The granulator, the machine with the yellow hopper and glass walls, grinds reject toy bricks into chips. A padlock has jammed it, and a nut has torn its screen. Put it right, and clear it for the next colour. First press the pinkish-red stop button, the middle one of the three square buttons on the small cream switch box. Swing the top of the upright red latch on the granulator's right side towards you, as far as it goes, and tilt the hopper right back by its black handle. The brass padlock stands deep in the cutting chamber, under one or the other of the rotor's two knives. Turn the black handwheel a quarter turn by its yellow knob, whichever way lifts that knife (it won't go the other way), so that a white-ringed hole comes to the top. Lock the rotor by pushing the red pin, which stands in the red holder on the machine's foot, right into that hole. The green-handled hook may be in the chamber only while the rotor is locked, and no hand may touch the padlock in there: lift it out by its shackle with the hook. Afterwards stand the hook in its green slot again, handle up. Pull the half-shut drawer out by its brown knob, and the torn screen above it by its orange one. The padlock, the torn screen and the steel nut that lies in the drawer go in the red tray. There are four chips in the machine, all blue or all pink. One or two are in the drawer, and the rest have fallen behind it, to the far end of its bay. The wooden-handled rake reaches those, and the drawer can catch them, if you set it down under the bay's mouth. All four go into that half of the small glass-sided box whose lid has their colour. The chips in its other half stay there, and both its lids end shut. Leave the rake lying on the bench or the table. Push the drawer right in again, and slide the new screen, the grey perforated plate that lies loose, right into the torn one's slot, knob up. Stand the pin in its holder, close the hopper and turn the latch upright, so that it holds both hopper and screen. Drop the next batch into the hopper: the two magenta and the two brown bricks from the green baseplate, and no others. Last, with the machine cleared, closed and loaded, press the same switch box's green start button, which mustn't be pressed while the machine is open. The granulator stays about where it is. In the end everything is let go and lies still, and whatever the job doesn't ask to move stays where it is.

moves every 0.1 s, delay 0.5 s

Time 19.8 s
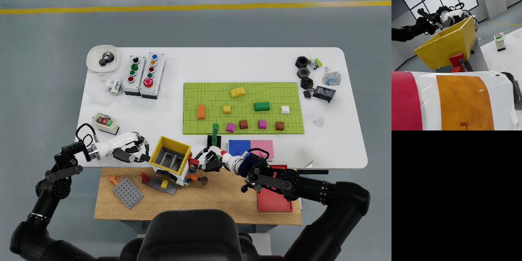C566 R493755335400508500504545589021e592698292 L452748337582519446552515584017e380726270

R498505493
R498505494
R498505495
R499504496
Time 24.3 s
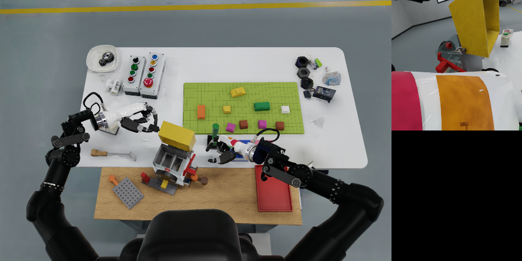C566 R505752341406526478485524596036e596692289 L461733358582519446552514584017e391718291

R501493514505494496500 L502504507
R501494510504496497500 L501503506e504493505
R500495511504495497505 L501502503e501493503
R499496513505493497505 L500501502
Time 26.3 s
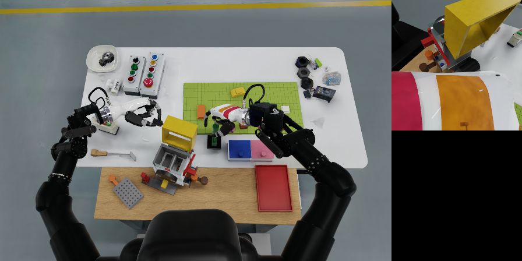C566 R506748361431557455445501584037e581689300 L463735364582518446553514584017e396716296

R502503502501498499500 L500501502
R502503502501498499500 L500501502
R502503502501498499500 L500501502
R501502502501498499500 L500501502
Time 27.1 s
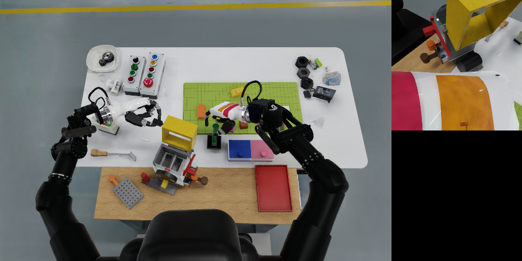C566 R508751363438562452439500579037e578690302 L463735364582518446553514584017e396716296

R501502502501498499500 L500501502
R501502502 L500501502
L500501502
L500501502
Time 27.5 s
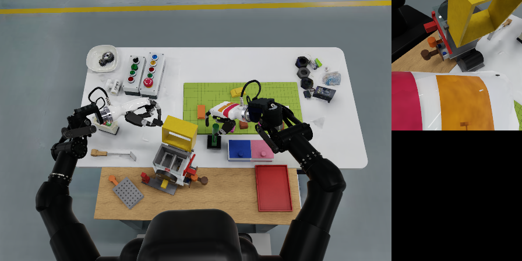C566 R509752364440563451436500577037e576690303 L463735364582518446553514584017e396716296

L500501502
L500501502
L500501502
L500501502
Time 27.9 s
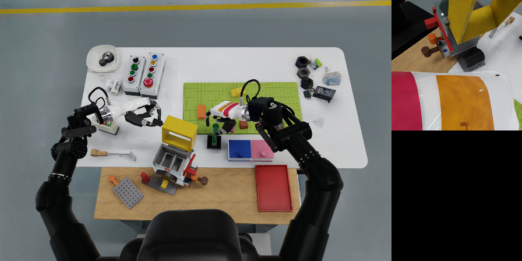C566 R509753365442564450435500576037e575691303 L463735364582518446553514584017e396716296

L500501502
L500501502
L500501502
L500501502
L500501502
L500501502
L500501502
L500501502500499501527
L500501502500499501527
L500501501500500500517
L500499500501501500505
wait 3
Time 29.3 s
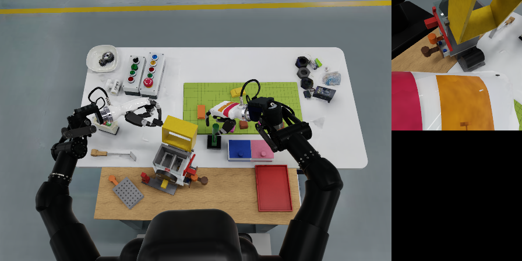C566 R509753365442564450435500576038e575691303 L463736364582519446552515584027e396716296

L499506499499499499500
L498512498
L497517497
L497517497
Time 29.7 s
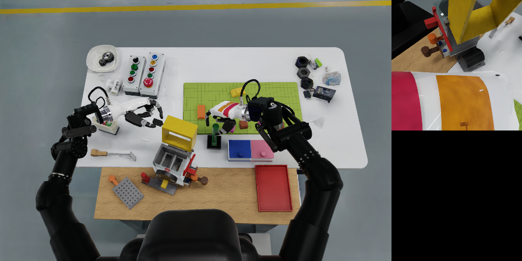C566 R509753365442564450435500576038e575691303 L463736364582519446552514584034e396716296

L497517498499499499500
L496515496498497498500
L494515494496496497500
L491515493496496497500
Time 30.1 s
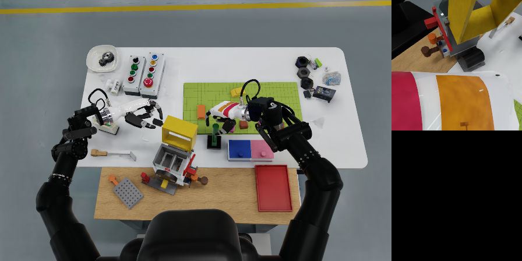C566 R509753365442564450435500576038e575691303 L462738364582519447552514585035e396717296

L491516493496495497500
L491515493496495496500
L493513494496496497500
L493510492495496498500
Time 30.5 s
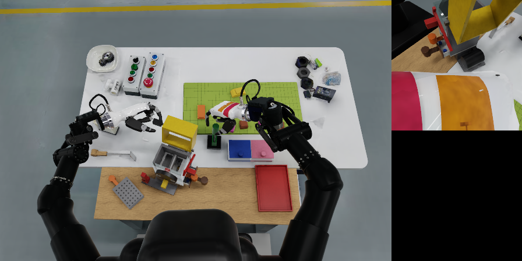C566 R509753365442564450435500576038e575691303 L461743363584516448550514586035e395720294

L493509490495496498500
L491512488494496498500
L491512488494496497500
L491511488494496497500
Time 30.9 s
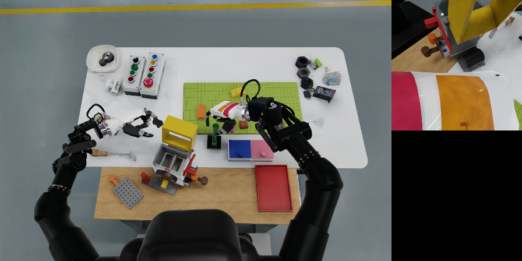C566 R509753365442564450435500576038e575691303 L459748361588509453545517588035e393724289

L493508492496497499500
L494506491496497499500e495507487
L494504488495497498500e493506484
L494510483493497498500
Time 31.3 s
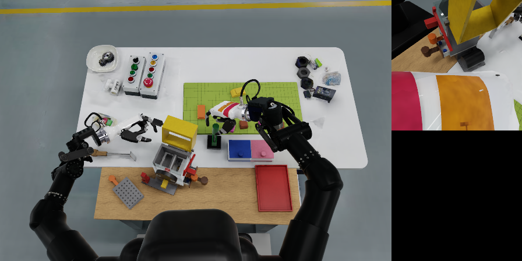C566 R509753365442564450435500576038e575691303 L456751358591502458541521589035e389726284

L493508484493497499500
L493507485493497499500
L495505489495498499500
L495504489495498499500
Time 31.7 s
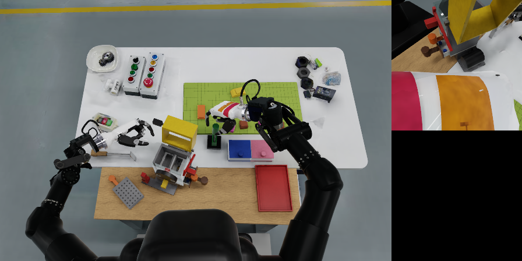C566 R509753365442564450435500576038e575691303 L454753355592497462537525589035e387728279

L495502487494497499500
L494504485493496499500
L493505484493496499500
L494504486493497500500
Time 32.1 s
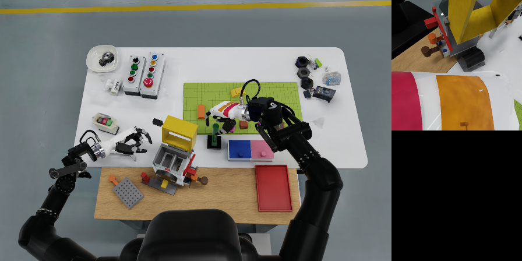C566 R509753365442564450435500576038e575691303 L452755349594491466535533588035e383728273

L494503486493496500500
L494502485492495499500
L493504483491495499500
L493504484492495500500
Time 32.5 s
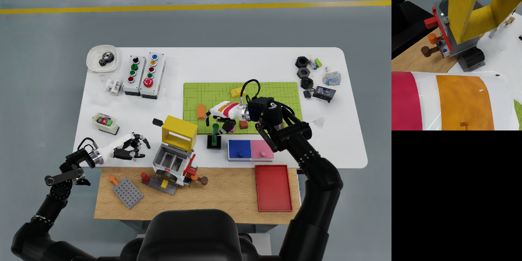C566 R509753365442564450435500576038e575691303 L451755344595486471532539586035e380727268

L495503490495497501500
L496503489494497500500
L496502487492495499500
L495504484490494500500
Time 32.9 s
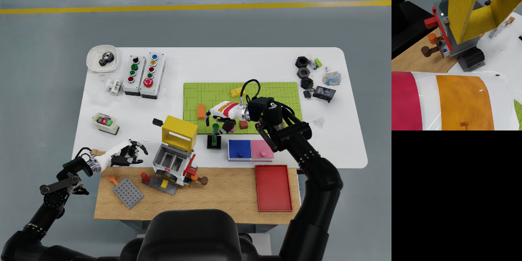C566 R509753365442564450435500576038e575691303 L449756339596481479527548583035e377724262

L496503487493496500500
L496503487492495500500
L496503486490493499500
L497505484489494500500
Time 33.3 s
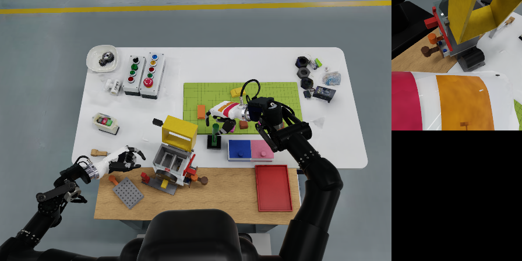C566 R509753365442564450435500576038e575691303 L448756335597479487523555580035e374720258

L498506485489493500500
L499506485488492499500
L499506486490494499500
L500507487489494498500
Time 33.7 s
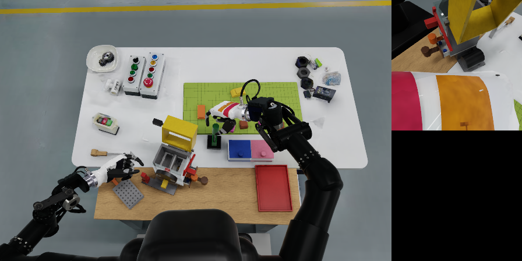C566 R509753365442564450435500576038e575691303 L447757330597476498518565574035e372716253

L501508487487492497500
L502507489490495498500
L503508490490495497500
L505510491487492495500
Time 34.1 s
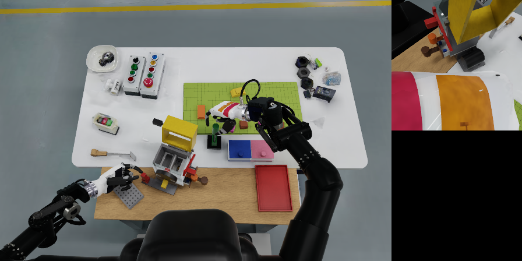C566 R509753365442564450435500576038e575691303 L446758324596475512512575565035e370710250

L505508492491494496500
L507507494492495495500
L508509495489493492500
L507508495491495493500
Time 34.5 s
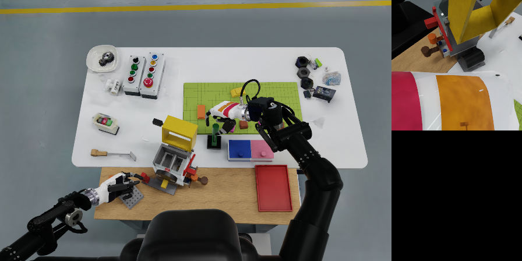C566 R509753365442564450435500576038e575691303 L447761320594474524509584553035e370708248

L508508497493495493500
L510509499491494492500
L510509499492494493500
L510508501493495493500
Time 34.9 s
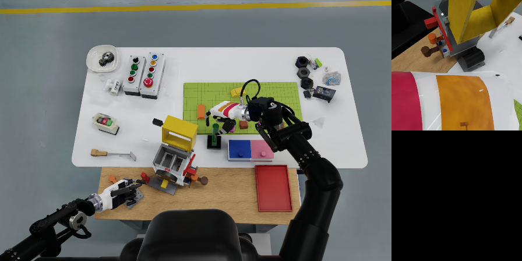C566 R509753365442564450435500576038e575691303 L449764318589472537511590541035e370709247

L511508501493494491500
L511508501493494491500
L506505501496497495500
L506504501497498496500
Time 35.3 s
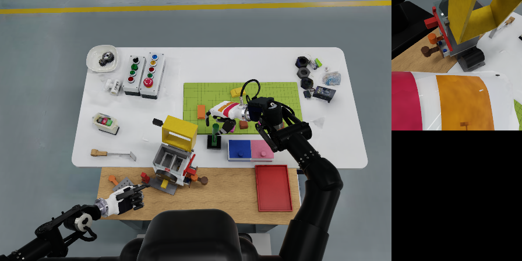C566 R509753365442564450435500576038e575691303 L452767317582469548518594531035e371714247

L508504502497497496500
L509503502497497495500
L508502503497497495500
L507503503497497496500
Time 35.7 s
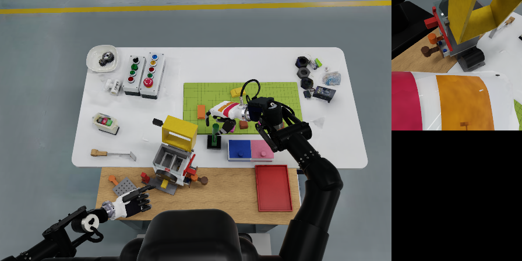C566 R509753365442564450435500576038e575691303 L456770317575466557526594523035e373721246

L506502502498498497500
L506500502
L505500503
L505499503
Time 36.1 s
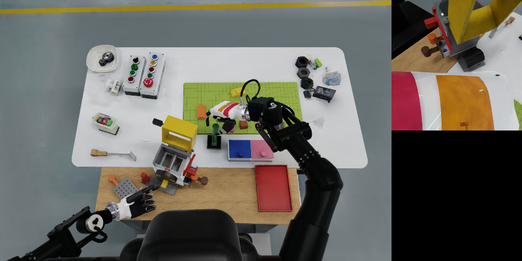C566 R509753365442564450435500576038e575691303 L459771318571464561531593519035e375725246

L505498502
L505498501
L504498501
L504498501
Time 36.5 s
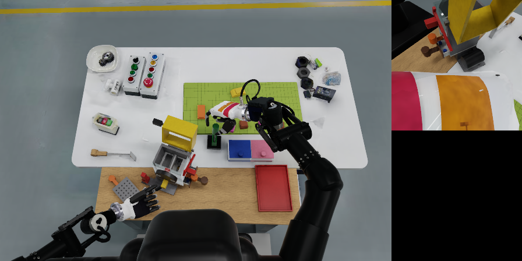C566 R509753365442564450435500576038e575691303 L462772318568464563533593517035e376727247

L504498501
L505498502
L504499502
L504498501
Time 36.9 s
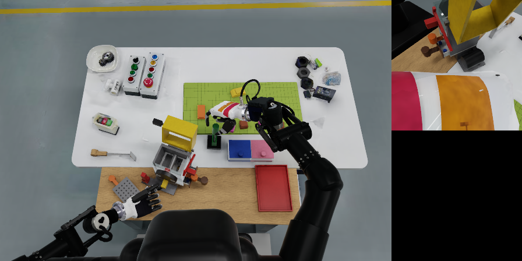C566 R509753365442564450435500576038e575691303 L463772319568464564533593517035e377729247

L504498501500500499500
L505498502
L504499502
L502500501
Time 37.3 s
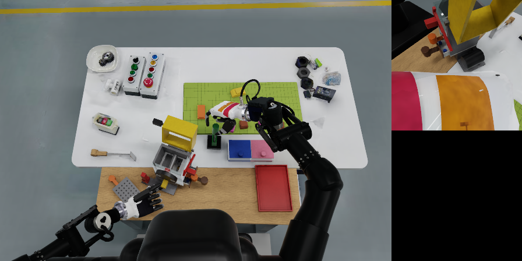C566 R509753365442564450435500576038e575691303 L465771319568464564533593517035e378730248

hold
hold
hold
L500500500500499501470
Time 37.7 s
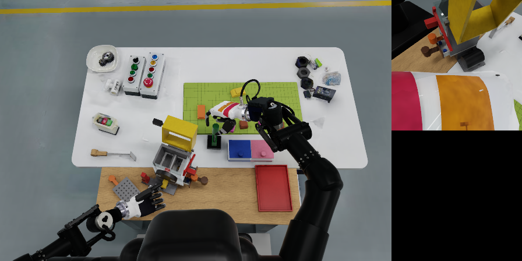C566 R509753365442564450435500576038e575691303 L466771319568463564534592517035e378731248

L500500500500499501470
L501499500501500500488
L501499500500500499494
L500499500500500500494
L500499500500500500494
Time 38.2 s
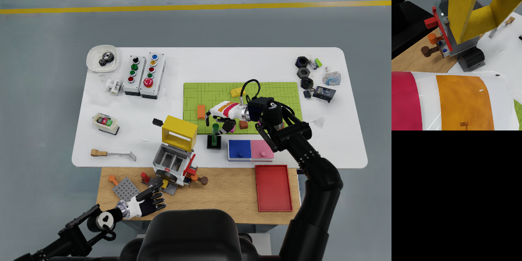C566 R509753365442564450435500576038e575691303 L467771319568463564534592517029e378731249

L504498498
L507497497
L510496496
L510495495
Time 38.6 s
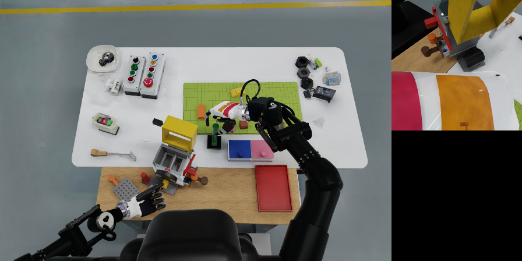C566 R509753365442564450435500576038e575691303 L467771320568463564534593517017e379731249

L507496496
L507493496
L509490496
L509490497
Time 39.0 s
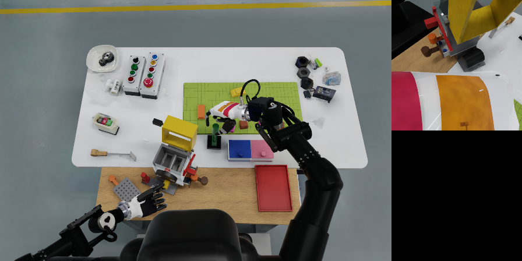C566 R509753365442564450435500576038e575691303 L468771319568464564533593517017e379732249

L506488498
L505486498
L503490499
L502495499
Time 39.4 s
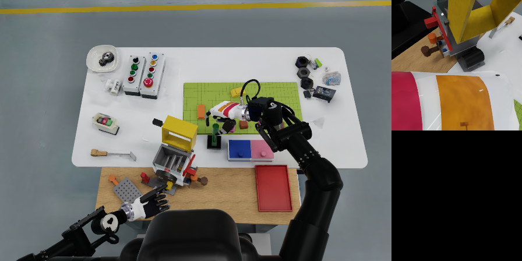C566 R509753365442564450435500576038e575691303 L471769318568464564533593517017e380733249

L502497499
L502498499
L502498499
L502498499
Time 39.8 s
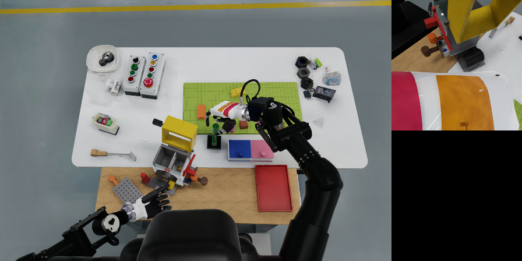C566 R509753365442564450435500576038e575691303 L473764317567464564533593517017e380733249

L502498499
L502498499
L502498499
L502498499
L502498499
L502498499
L502498499
L502498499
L502498499500500500527
L502498499500500500527
L501499500500501499517
L499502501500500500505
L498502501
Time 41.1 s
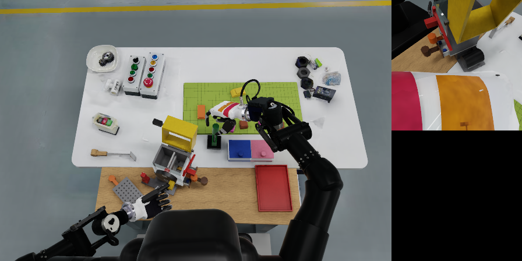C566 R509753365442564450435500576038e575691303 L473764317567464564533593517017e379733249

hold
hold
L494501499
L488502498501500501500
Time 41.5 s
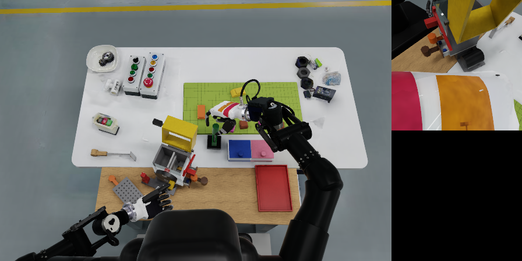C566 R509753365442564450435500576038e575691303 L474763316568463564535592517034e380733249

L484505497
L483506497501500502500
L483505497
L488504498
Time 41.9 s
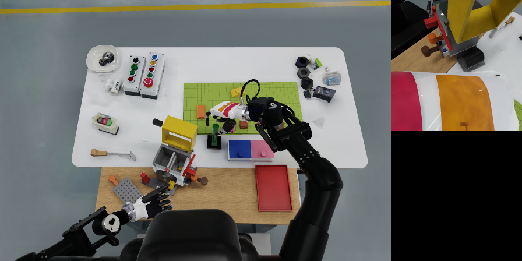C566 R509753365442564450435500576038e575691303 L473763317567463564534592518034e379732249

L489501499503500503500
L487498500505501505500
L484497499506502506500
L484496498506502506500
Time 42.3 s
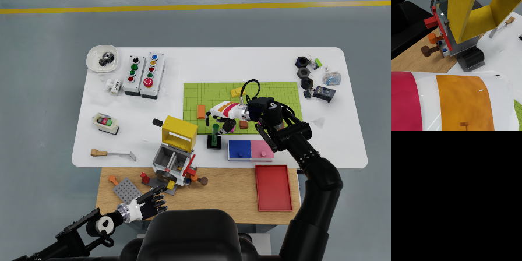C566 R509753365442564450435500576038e575691303 L468764316568462563534592519035e377728247

L486497499506502505500
L487496499507503506500
L485496500508503507500
L484496500509503508500
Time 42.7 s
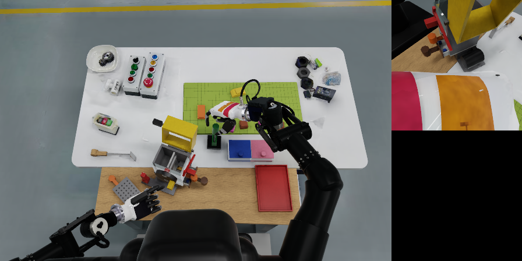C566 R509753365442564450435500576038e575691303 L463763315570462560530593524035e374723246

L489498500506502506500
L489498501507503506500
L487495502511506508500
L488497502509504507500
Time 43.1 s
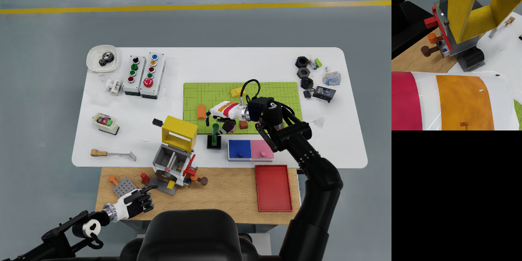C566 R509753365442564450435500576038e575691303 L458761315575461553524592532035e372717245

L489499503510504507500
L488498504514506509500
L487499507516506510500
L488499509516506509500
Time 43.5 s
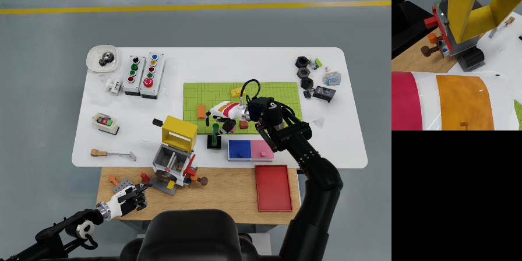C566 R509753365442564450435500576038e575691303 L454759315581462544518589542035e371711245

L490500510516506508500
L492501510517506508500
L494503511517506508500
L496505511517505507500
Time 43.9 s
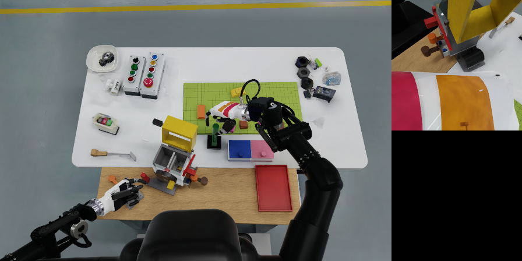C566 R509753365442564450435500576038e575691303 L450758317589465530513581557035e370708245

L497507511517505507500
L498509511517505507500
L499509512516505506500
L500510511514505505500
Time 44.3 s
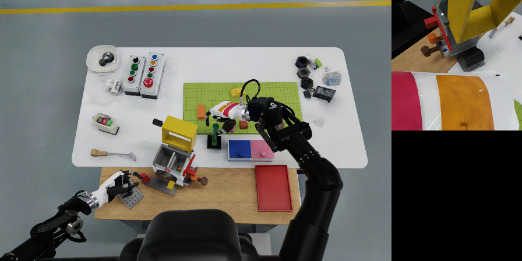C566 R509753365442564450435500576038e575691303 L446759320595471514510567574035e370710246

L501508510511504504500
L501509509509504503500
L502511509509505504500
L501512510509505504500
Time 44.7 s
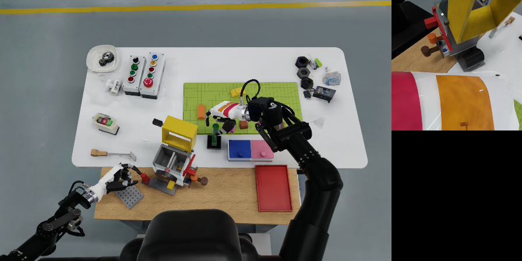C566 R509753365442564450435500576039e575691303 L445762324598480499510548587035e372716247

L501508508507504503500
L502509507505503502500
L502510505504503502500
L502510505504503502500
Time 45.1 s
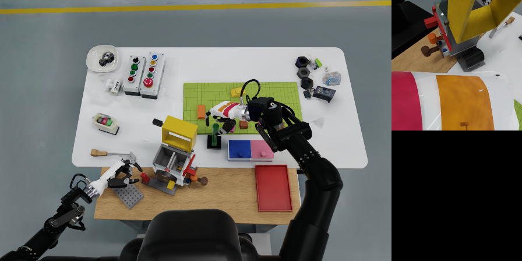C566 R509753365442564450435500576039e575691303 L445766327599488490514535593035e374723250

L502508505504503502500
L502508505503503501500
L502507504503503501500e508512503
L502506504503502501500e508512502
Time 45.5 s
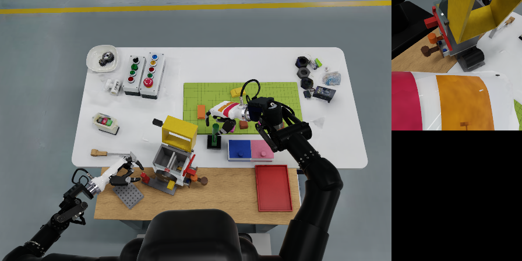C566 R509753365442564450435500576039e575691303 L445771329598494483518527595035e377727253

L502505501
L501506500
L500506500
L500506500
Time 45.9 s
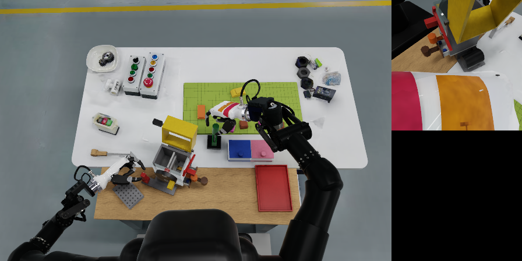C566 R509753365442564450435500576039e575691303 L445774331598498478522523595035e379731256

L501505500
L501505500500501500500
L501504501
L500503502e505508498
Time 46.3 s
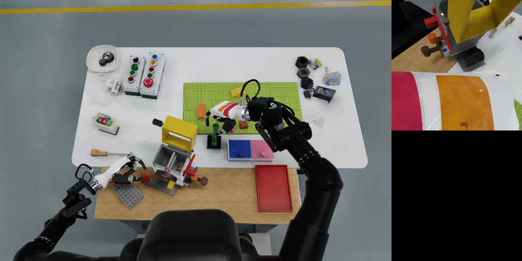C566 R509753365442564450435500576039e575691303 L446776332597498477523521595035e381733256

L501504501e506508497
L501507498
L501506498
L500505499
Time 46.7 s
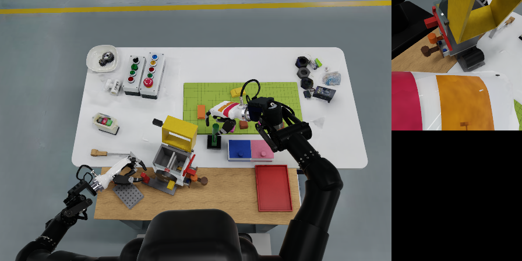C566 R509753365442564450435500576039e575691303 L446779331597498477523521595035e382735257

L500505500
L500505500
L501504500
L501503500
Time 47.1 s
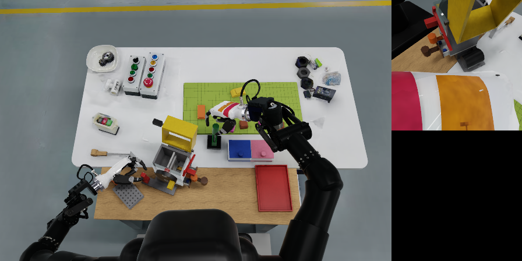C566 R509753365442564450435500576039e575691303 L446780332597499476523521595035e383737256

Le504505497
Le503505497
L501502499
L500502499
